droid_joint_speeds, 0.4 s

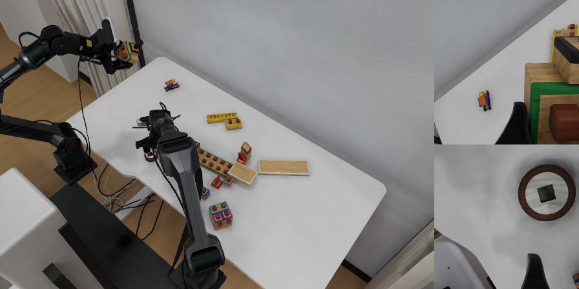R joints 58 135 -102 10 49 -6, 217 148 87, -5 24 -97, 86 -49 -16, 45. L joints -12 49 -63 1 54 27, 258 258 445, 77 -17 -61, -46 -81 -35, 63. Camera -242 -561 1182, 46 40 -79, 66 -75 0

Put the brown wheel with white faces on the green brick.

[0.08, 0.27, -0.23, -0.15, -0.09, -0.24, 0.55, 0.00, 0.00, 0.00, 0.00, 0.00, 0.00, 0.78]
